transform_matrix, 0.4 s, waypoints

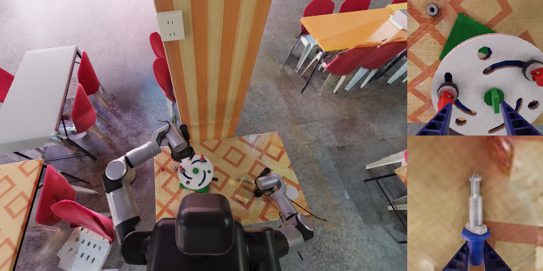R 305 -364 18, -1 -2 -100, -88 48 0, 15. L 420 88 323, 4 -7 -100, 28 -96 8, 54. Camera 37 -32 1314, 48 2 -88, 0 -100 -2
right matrix: -0.477 -0.879 -0.008 0.305 -0.878 0.477 -0.025 -0.364 0.025 -0.005 -1.000 0.018; gripper: 0.015
left matrix: 0.958 0.284 0.043 0.420 0.286 -0.955 -0.073 0.088 0.020 0.082 -0.996 0.323; gripper: 0.054

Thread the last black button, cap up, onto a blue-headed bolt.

right matrix: -0.476 -0.880 -0.007 0.304 -0.879 0.476 -0.024 -0.364 0.024 -0.005 -1.000 0.022; gripper: 0.000
left matrix: 0.962 0.263 0.069 0.437 0.268 -0.958 -0.100 0.105 0.040 0.115 -0.993 0.326; gripper: 0.055
